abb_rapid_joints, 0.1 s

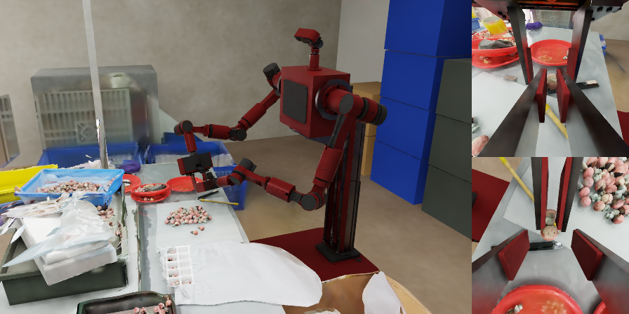R joints 147 -104 -85 -47 13 106 -97, 529 -62 71, -10 40 -91, 95 32 4, 51. L joints -110 -89 141 -89 -48 41 35, 520 -34 82, 23 -87 -43, -97 -26 -1, 10. Camera 989 1676 868, -32 -88 -34, -94 34 0
T_ROB_R: MoveAbsJ [146.9,-104.0,-84.8,-46.8,13.0,105.8,-96.9], vmax, fine, tool0;
T_ROB_R: g_MoveTo 50.6;
T_ROB_L: MoveAbsJ [-109.9,-88.7,141.4,-88.5,-48.0,41.4,35.0], vmax, fine, tool0;
T_ROB_L: g_MoveTo 9.8;

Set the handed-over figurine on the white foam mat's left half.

T_ROB_R: MoveAbsJ [147.1,-103.3,-84.6,-47.0,13.2,106.5,-97.7], vmax, fine, tool0;
T_ROB_R: g_MoveTo 49.2;
T_ROB_L: MoveAbsJ [-109.6,-86.4,140.8,-91.3,-48.7,42.4,34.6], vmax, fine, tool0;
T_ROB_L: g_MoveTo 0.0;
